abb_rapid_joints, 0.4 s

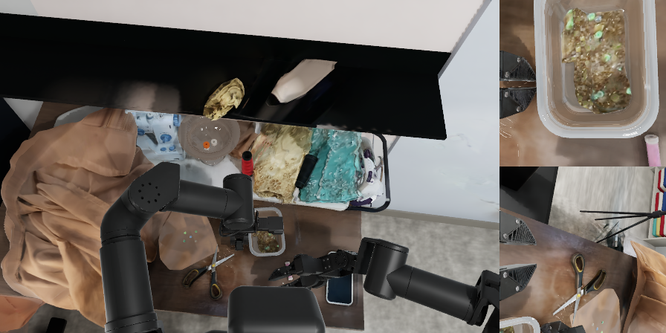R joints -70 -70 95 -137 -39 25 35, 245 -31 120, -17 69 -70, 97 23 -1, 24. L joints 79 162 56 -102 87 59 -2, 375 83 18, 0 0 -100, -99 -13 0, 10. Camera -2 40 1281, 46 3 -89, 10 -99 2
T_ROB_R: MoveAbsJ [-69.7,-70.1,94.7,-137.1,-39.2,24.9,35.2], vmax, fine, tool0;
T_ROB_R: g_MoveTo 24.3;
T_ROB_L: MoveAbsJ [78.6,162.1,56.3,-101.8,86.9,59.2,-2.3], vmax, fine, tool0;
T_ROB_L: g_MoveTo 9.7;

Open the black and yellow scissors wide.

T_ROB_R: g_MoveTo 24.6;
T_ROB_L: MoveAbsJ [68.9,156.9,59.3,-109.2,90.1,63.5,-6.0], vmax, fine, tool0;
T_ROB_L: g_MoveTo 40.3;
